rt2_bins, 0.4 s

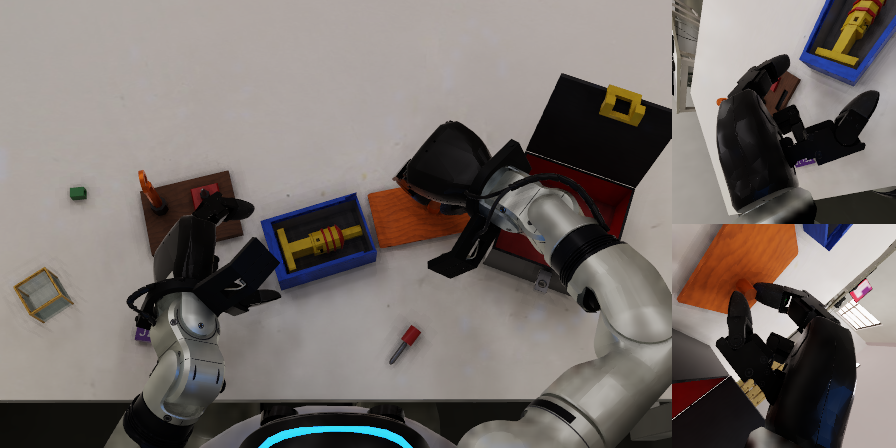R 339 -133 23, 13 -10 -99, 47 88 -3, 11, tips 6 77 128, 5 95 125, -40 44 61. L 268 74 55, 22 -73 -64, -96 -29 0, 88, tips -10 -32 131, -11 -136 134, -41 -42 56. Camera 0 -15 874, 34 0 -94, -2 -100 -1

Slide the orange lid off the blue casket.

0 128 128 128 128 128 128 255 128 128 128 128 128 128 128 128 128 127 130 130 128 128 128 0 128 128 128 128 128 128 128 128 128
